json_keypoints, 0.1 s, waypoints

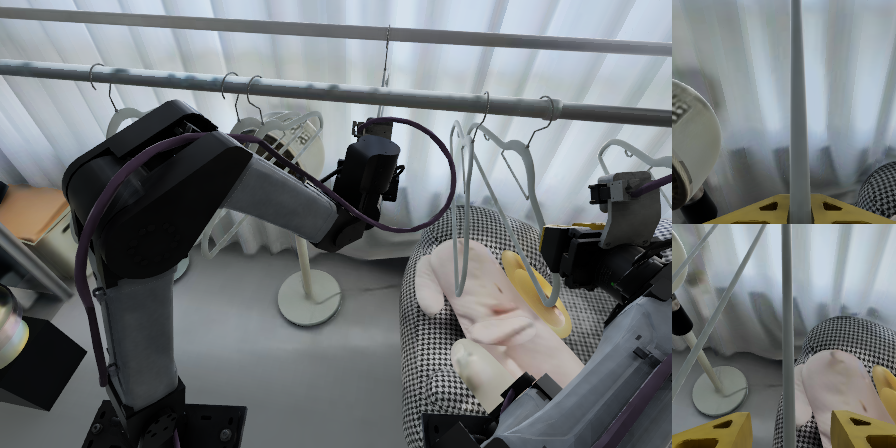R 213 -301 200, 91 10 -41, 11 -99 0, 29. L 426 -55 147, 96 -13 -23, -14 -99 0, 5. Camera -113 -17 568, 67 4 -74, 4 -100 -1
{"right": {"points": [104.6, -312.5, 249.4, 210.8, -276.0, 200.2, 216.2, -325.2, 200.4]}, "left": {"points": [310.8, -39.7, 175.3, 424.7, -68.0, 147.2, 428.2, -42.7, 147.3]}}

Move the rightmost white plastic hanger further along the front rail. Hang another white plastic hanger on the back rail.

{"right": {"points": [104.4, -310.4, 244.0, 210.1, -275.1, 192.9, 214.9, -325.0, 193.0]}, "left": {"points": [310.5, -39.8, 167.8, 424.3, -64.9, 137.5, 427.0, -45.1, 137.9]}}
